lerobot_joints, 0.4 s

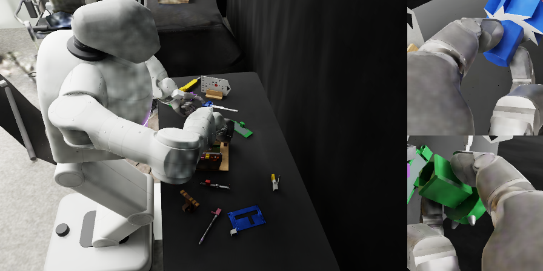R joints 108 -33 -36 103 -18 -23 -27, 417 40 193, -20 75 -62, -76 28 59, 19, tips -43 -81 195, -42 -108 196, -24 -78 97, -5 -82 91, 16 -87 80. L joints 30 -60 15 94 65 3 19, 396 299 73, 98 -20 7, -1 -36 -93, 14, tips -41 84 193, -43 107 194, -25 77 99, -5 79 94, 14 83 85. Camera 259 -829 1058, 8 68 -73, 99 -12 0
{"right_j1.pos": 108.3, "right_j2.pos": -32.6, "right_j3.pos": -36.2, "right_j4.pos": 102.8, "right_j5.pos": -17.8, "right_j6.pos": -23.0, "right_j7.pos": -26.5, "right_grip.pos": 20, "right_thumb_x.pos": -43.1, "right_thumb_y.pos": -81.4, "right_thumb_z.pos": 195.2, "right_index_x.pos": -42.0, "right_index_y.pos": -107.7, "right_index_z.pos": 196.1, "right_middle_x.pos": -24.3, "right_middle_y.pos": -77.8, "right_middle_z.pos": 96.6, "right_ring_x.pos": -4.5, "right_ring_y.pos": -81.7, "right_ring_z.pos": 91.4, "right_little_x.pos": 16.2, "right_little_y.pos": -87.4, "right_little_z.pos": 80.4, "left_j1.pos": 30.1, "left_j2.pos": -60.0, "left_j3.pos": 14.5, "left_j4.pos": 94.1, "left_j5.pos": 65.4, "left_j6.pos": 2.7, "left_j7.pos": 18.6, "left_grip.pos": 15, "left_thumb_x.pos": -41.3, "left_thumb_y.pos": 83.5, "left_thumb_z.pos": 193.0, "left_index_x.pos": -42.6, "left_index_y.pos": 107.3, "left_index_z.pos": 194.4, "left_middle_x.pos": -25.3, "left_middle_y.pos": 76.8, "left_middle_z.pos": 99.3, "left_ring_x.pos": -5.3, "left_ring_y.pos": 79.2, "left_ring_z.pos": 94.0, "left_little_x.pos": 13.7, "left_little_y.pos": 82.8, "left_little_z.pos": 84.6}

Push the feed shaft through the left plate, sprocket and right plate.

{"right_j1.pos": 107.2, "right_j2.pos": -26.2, "right_j3.pos": -36.3, "right_j4.pos": 103.6, "right_j5.pos": -4.0, "right_j6.pos": -39.5, "right_j7.pos": -29.5, "right_grip.pos": 0, "right_thumb_x.pos": -43.1, "right_thumb_y.pos": -81.3, "right_thumb_z.pos": 195.3, "right_index_x.pos": -42.0, "right_index_y.pos": -107.5, "right_index_z.pos": 196.0, "right_middle_x.pos": -24.3, "right_middle_y.pos": -77.8, "right_middle_z.pos": 96.6, "right_ring_x.pos": -4.5, "right_ring_y.pos": -81.7, "right_ring_z.pos": 91.4, "right_little_x.pos": 16.2, "right_little_y.pos": -87.4, "right_little_z.pos": 80.4, "left_j1.pos": 32.5, "left_j2.pos": -57.6, "left_j3.pos": 11.5, "left_j4.pos": 86.6, "left_j5.pos": 49.4, "left_j6.pos": 6.9, "left_j7.pos": 19.3, "left_grip.pos": 0, "left_thumb_x.pos": -41.5, "left_thumb_y.pos": 83.1, "left_thumb_z.pos": 193.2, "left_index_x.pos": -42.5, "left_index_y.pos": 107.1, "left_index_z.pos": 194.3, "left_middle_x.pos": -25.3, "left_middle_y.pos": 76.8, "left_middle_z.pos": 99.3, "left_ring_x.pos": -5.3, "left_ring_y.pos": 79.2, "left_ring_z.pos": 94.0, "left_little_x.pos": 13.7, "left_little_y.pos": 82.8, "left_little_z.pos": 84.6}
